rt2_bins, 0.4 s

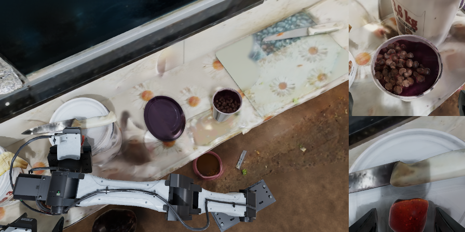R 379 138 206, 77 -24 -59, -40 -90 -17, 53. L 234 301 171, 70 -44 -56, -55 -84 -1, 98. Camera 100 -27 957, 28 -15 -95, -46 -89 0

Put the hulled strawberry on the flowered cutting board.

0 129 128 128 128 128 127 119 128 128 128 128 128 128 0
